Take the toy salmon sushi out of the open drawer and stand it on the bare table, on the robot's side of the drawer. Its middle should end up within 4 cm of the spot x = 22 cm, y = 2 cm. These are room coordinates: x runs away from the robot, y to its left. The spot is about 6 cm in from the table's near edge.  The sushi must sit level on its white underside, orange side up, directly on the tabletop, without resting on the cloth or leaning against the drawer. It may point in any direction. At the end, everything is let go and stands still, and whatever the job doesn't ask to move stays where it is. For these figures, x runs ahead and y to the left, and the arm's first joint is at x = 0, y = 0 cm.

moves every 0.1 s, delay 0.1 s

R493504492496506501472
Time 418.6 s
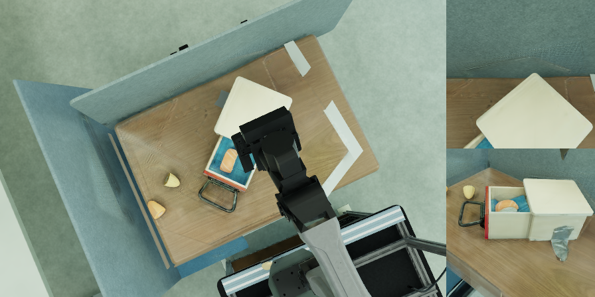C585 R514769281469568567591500541074

R486508484492512501472
R481512477488517501485
R482519474484521501507
R488528474480525499500
R491534473478527498500
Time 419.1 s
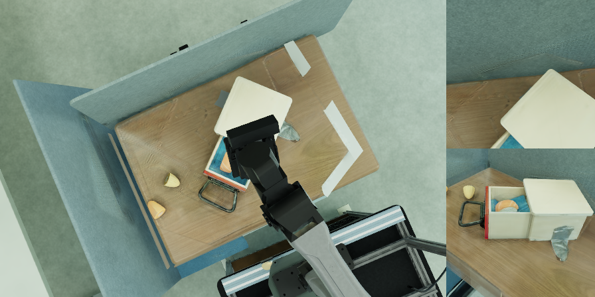C585 R504768275472569566594508532047

R492535471478527497500
R492533470479527497500
R493532471480527497500
R494532473481526497500
R500527480485520496500
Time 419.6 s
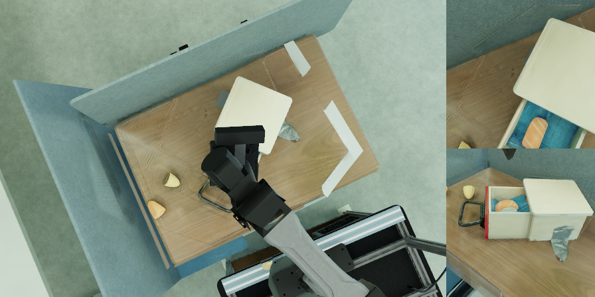C585 R496776266486582555599514504047

R501525482487518496500
R500523483488517496500
R498522484489515496500
R499521486490513495500
R501520487491511495500
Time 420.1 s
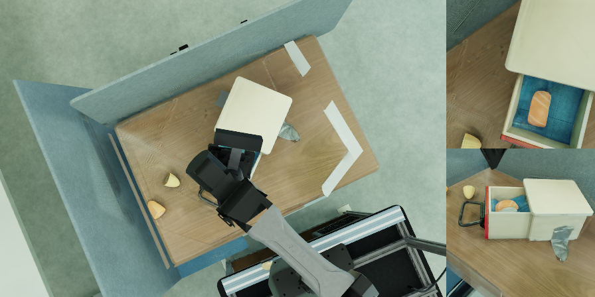C585 R493782261494589546597515484047

R502518489492510495500
R502517489492508495500
R502517490492508495500
R502517489492507495500
R501517489492506495500
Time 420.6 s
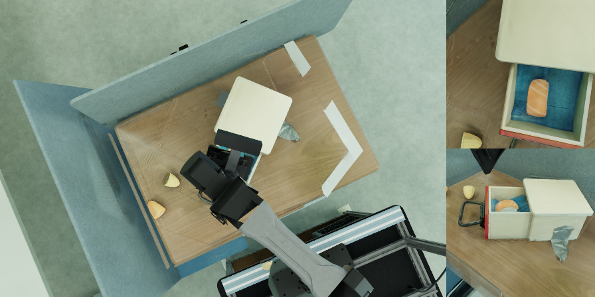C585 R492785259498591541595514473047

R502514490493505495500
R503513491494503496500
R504511492495502496500
R504510492495501496500
R504510492495501496500
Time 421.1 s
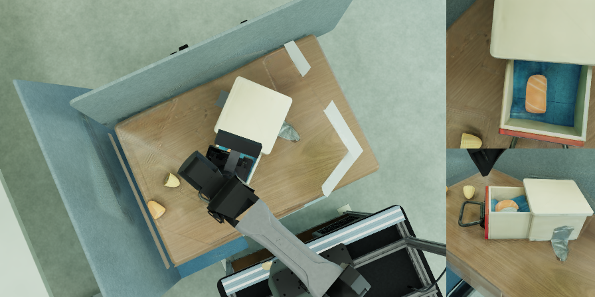C585 R491787258500592540594514469047

R504510492495501495500
R504510492495500496500
R503508494496500497500
R502504496
R501503497
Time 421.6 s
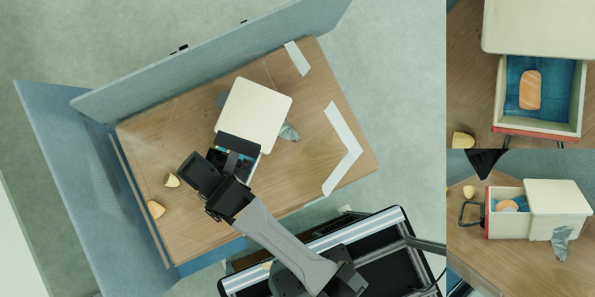C585 R492788257503593537594510468047

R500502498
R500502499
R500502499
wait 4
R507509511502499500500
R513516523504499501500
R515523532507497503500
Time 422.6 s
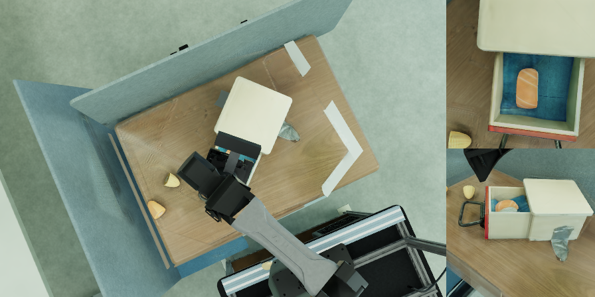C585 R493791256504594535594508468047

R513522542511495506500
R504513538513493508500
R497511533513492509500
R493510530513493509500
R494511527512494508500
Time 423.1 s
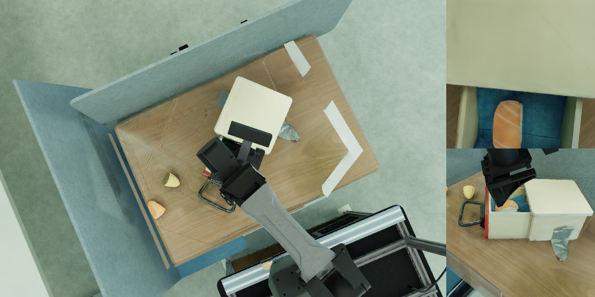C585 R500804264504593537595508470047

R495504523510496507500
R494502520509497506500
R494503518508498505500
R497506514506498504500
R499507512505498503500
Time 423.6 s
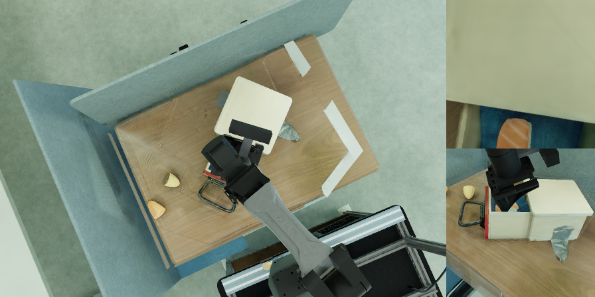C585 R499810268498591542595514473047

R499507512505499502500
R499504512504499502500
R497504512505499502500
R497505511505498501500
R496506510505498501500
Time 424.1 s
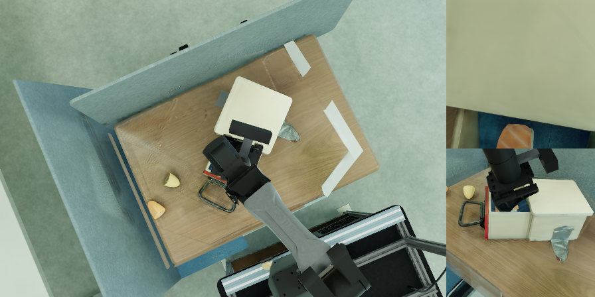C585 R499813269497590543595516474047

R497505509504498500500
R498502509504498501500
R498501509504498501500
R498501508504498500500
R499501508504498500500
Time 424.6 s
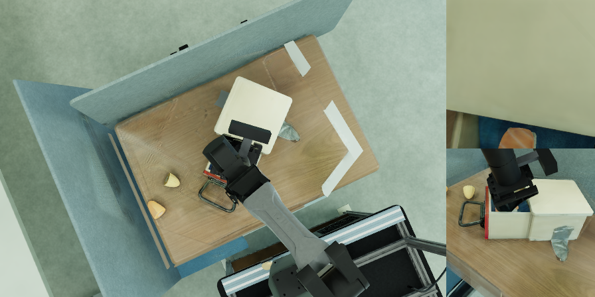C585 R498814269496590544595517474047

R499501507503499500500
R500500506
R501500505
R501499504
R501499502
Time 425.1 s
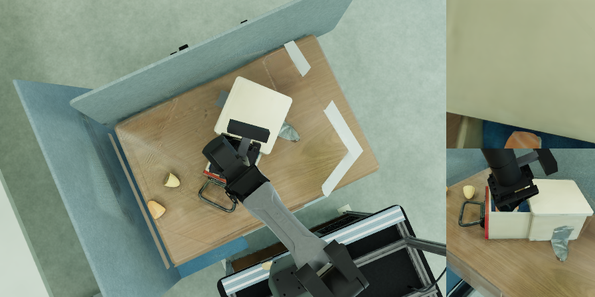C585 R497815270495589545595518476047

R501499502
R501499501
R502499501
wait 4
R501499500500500500460
R501499500500500500460
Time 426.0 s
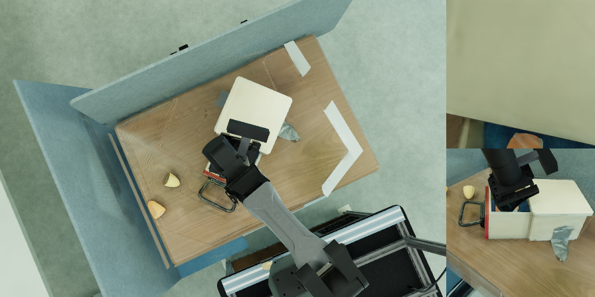C585 R497815271495589546596518476039

R500499500500500500468
R500499500500500500471
R500499500500500500471
R500499500500500500471
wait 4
R500487500
R500475499
R502457498
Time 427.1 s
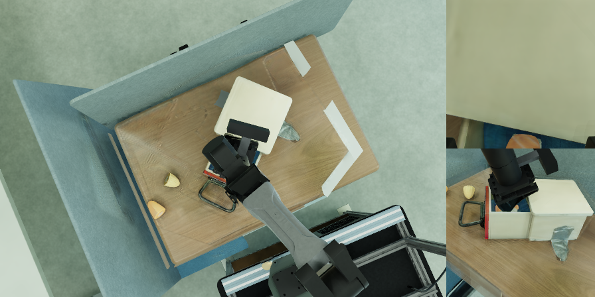C585 R498814271496589546596517476029

R503441498
R515434488
R527436478
R539458467497499499490
R542477463494499498490
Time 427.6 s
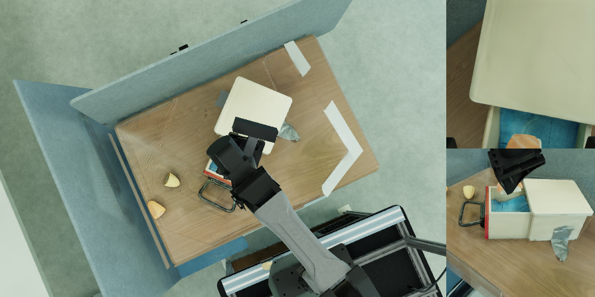C585 R501795269494587549595520476029

R540492463492498498490
R536510460488497498490
R533522460486496499490
R529527461486495500490
R521532467487495501490
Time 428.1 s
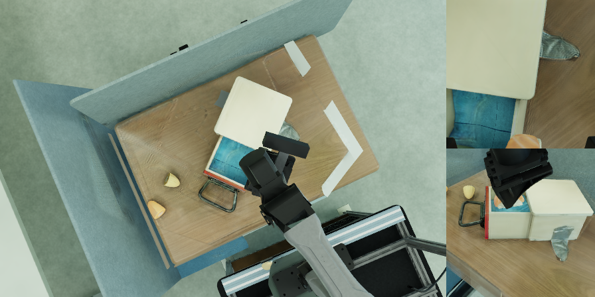C585 R517794259499590543595514473029

R513534474488494503490
R507537480489494504490
R501537489494495505490
R495535496498496506490
R491531501500497506490
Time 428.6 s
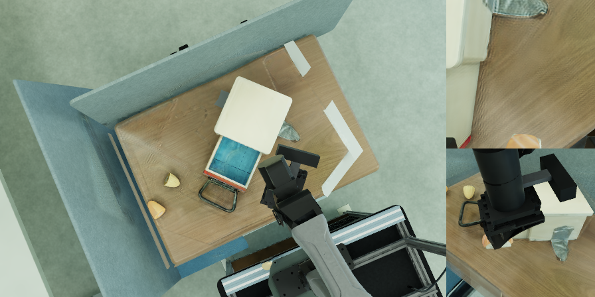C585 R526809249501596528596506474029

R489520504501498506490
R489516506502498506490
R489514506502498506490
R491516504501498506490
R492515502500499505490
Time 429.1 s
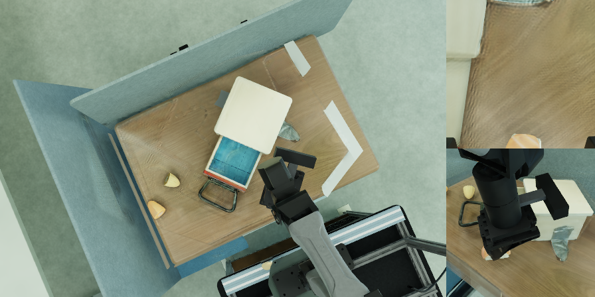C585 R526817249500596528597507475029

R492513502501499505490
R491508502501499505490
R492508501500499505490
R492508501500499505490
R493510500500499505490
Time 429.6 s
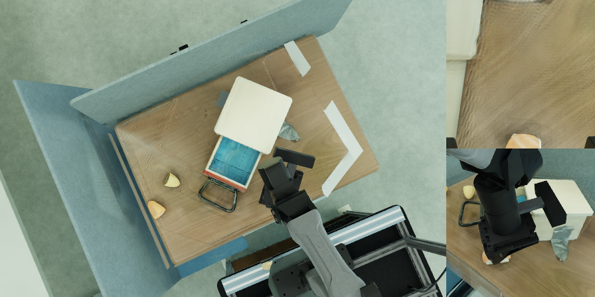C585 R526821249499596529597508475029

R493510499499499504490
R493507499499499504490
R493504500500499504490
R493503499500499504490
R493502498499499504490
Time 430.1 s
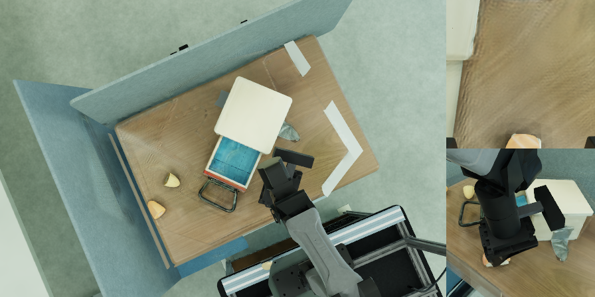C585 R525823249499596529596508475029

R493502498499499504490
R493502498499499504490
R494502498499499504490
R496501498499499503490
R497501499
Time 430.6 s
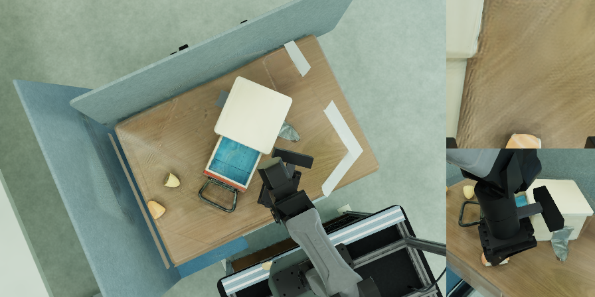C585 R524824249496596529596511476029

hold
hold
hold
hold
R501500500500500499522
R501500500500500499522
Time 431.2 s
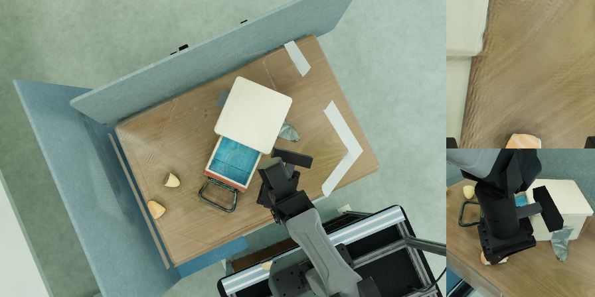C585 R523824249495596529596512476029

R501500500500500499521
hold
hold
hold
hold
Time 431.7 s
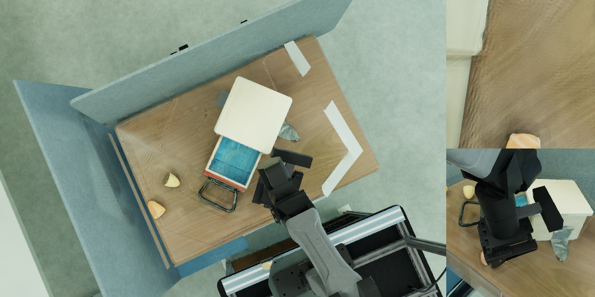C585 R523824249495596528596512476050

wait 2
R501489499
R501478498
R499462495
R497447495
R494441489
R495445478
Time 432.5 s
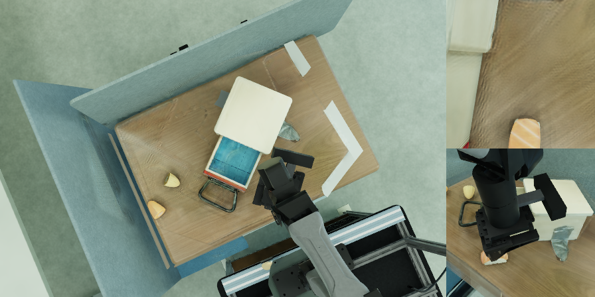C585 R523815248494596529597513478050

R498456471498502498500
R502464469497504497500
R505476478497505497500
R506485487499505498500
R506490495500505498500
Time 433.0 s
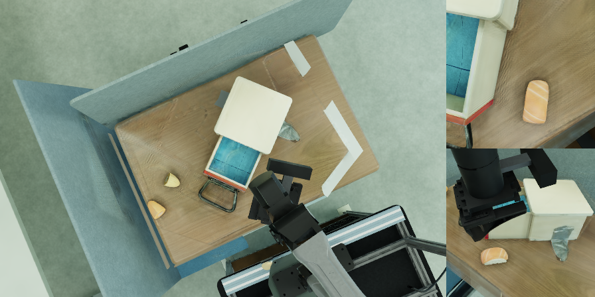C585 R520801240493596527597513479050

R504491499501503499500
R502490501502503500500
R501490502503503500500
R501491502503502501500
R500493502
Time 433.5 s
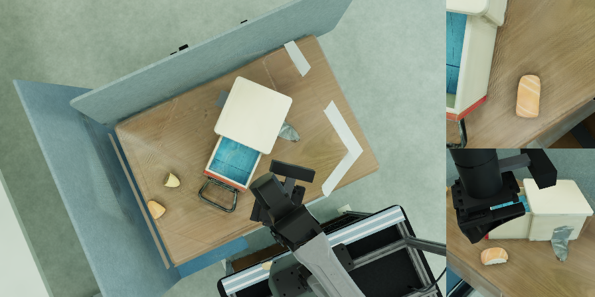C585 R521800239495596527597511477050

R500497501
hold
hold
hold
hold
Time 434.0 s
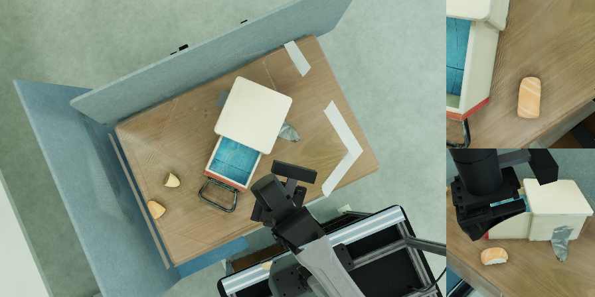C585 R521799240495596528596512476050

hold
hold
hold
hold
hold
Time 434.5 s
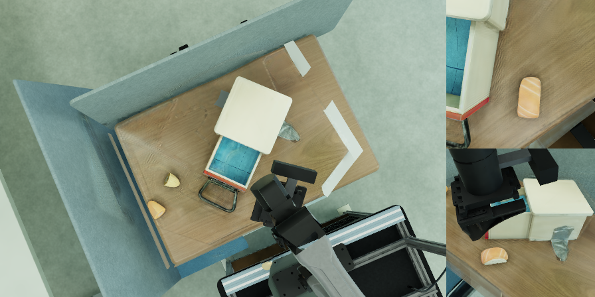C585 R521799240495596528596512476050

hold
hold
hold
hold
